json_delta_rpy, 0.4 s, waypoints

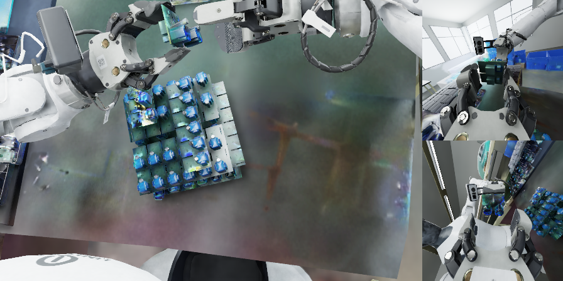R 416 -102 390, -5 99 -10, 31 -8 -95, 83. L 412 -55 385, 28 -91 29, -90 -36 -26, 48. Camera 146 -200 843, 25 18 -95, 5 -98 -17

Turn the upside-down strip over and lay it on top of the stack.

{"right": {"position": {"x": -8.7, "y": 24.0, "z": -3.6}, "rotation": {"roll": 0.0, "pitch": 0.0, "yaw": 0.2}}, "left": {"position": {"x": 0.0, "y": 0.0, "z": 0.1}, "rotation": {"roll": -0.1, "pitch": 0.0, "yaw": 0.0}, "grip": 0.04}}
